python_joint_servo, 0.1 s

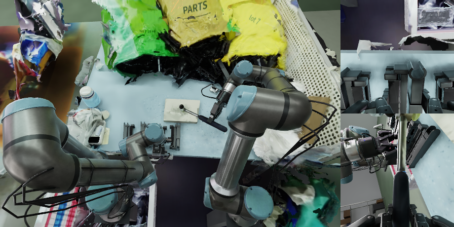R joints 78 -63 93 -55 -70 105, 388 -159 149, -76 51 -40, 27 -31 -91, 29. L joints 26 -94 150 -154 -75 -61, 325 104 22, 29 -1 -96, 3 100 0, 52. Camera -123 28 1038, 53 2 -85, 3 -100 0
right.servo_j([1.362, -1.094, 1.615, -0.954, -1.225, 1.831])
right.gripper.move(0.029)
left.servo_j([0.462, -1.648, 2.617, -2.681, -1.313, -1.059])
left.gripper.move(0.052)

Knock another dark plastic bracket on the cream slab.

right.gripper.move(0.000)
left.servo_j([0.466, -1.646, 2.616, -2.681, -1.321, -1.056])
left.gripper.move(0.070)
